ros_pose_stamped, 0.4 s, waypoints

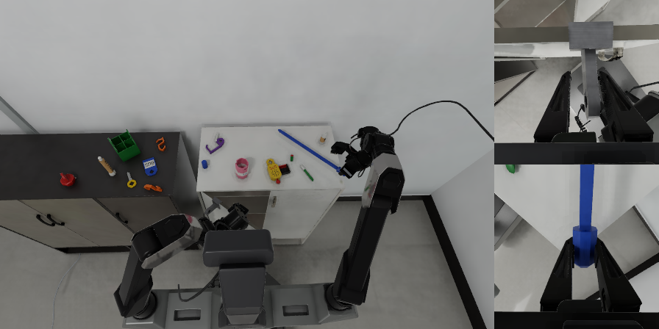R 419 -403 54, 18 19 -97, 71 -71 -1, 22. L 231 11 -28, 36 -32 -88, -64 -77 2, 30. Camera -81 -7 958, 52 -3 -86, -4 -100 1
right_pose: {position: {x: 0.4189, y: -0.4031, z: 0.0544}, orientation: {x: -0.916, y: -0.379, z: -0.120, w: 0.055}}
right_gripper: {position: 0.0220}
left_pose: {position: {x: 0.2307, y: 0.0109, z: -0.0277}, orientation: {x: 0.912, y: -0.327, z: 0.230, w: 0.091}}
left_gripper: {position: 0.0296}

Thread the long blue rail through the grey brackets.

right_pose: {position: {x: 0.4189, y: -0.4031, z: 0.0544}, orientation: {x: -0.915, y: -0.381, z: -0.124, w: 0.058}}
right_gripper: {position: 0.0000}
left_pose: {position: {x: 0.2246, y: 0.0234, z: 0.0120}, orientation: {x: 0.909, y: -0.326, z: 0.240, w: 0.098}}
left_gripper: {position: 0.0214}
